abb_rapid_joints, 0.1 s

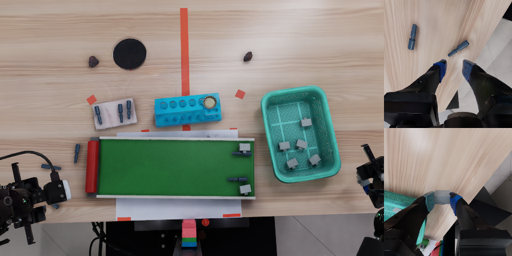R joints -7 31 31 74 39 -31 -77, 163 -397 61, 8 -3 -100, -92 -39 -6, 23. L joints 19 -68 21 87 -7 -44 25, 138 336 50, 0 0 -100, -97 -25 0, 25. Camera 159 3 856, 16 -2 -99, -3 -100 1
T_ROB_R: MoveAbsJ [-7.1,31.4,30.8,74.4,38.6,-31.2,-76.5], vmax, fine, tool0;
T_ROB_R: g_MoveTo 23.1;
T_ROB_L: MoveAbsJ [19.1,-67.8,21.3,87.2,-6.8,-44.4,24.6], vmax, fine, tool0;
T_ROB_L: g_MoveTo 25.0;

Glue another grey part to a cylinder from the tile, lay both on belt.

T_ROB_R: MoveAbsJ [-13.8,29.1,34.2,87.7,40.2,-30.5,-77.1], vmax, fine, tool0;
T_ROB_R: g_MoveTo 12.7;
T_ROB_L: MoveAbsJ [10.8,-72.9,35.4,87.4,14.5,-44.3,5.6], vmax, fine, tool0;
T_ROB_L: g_MoveTo 26.0;
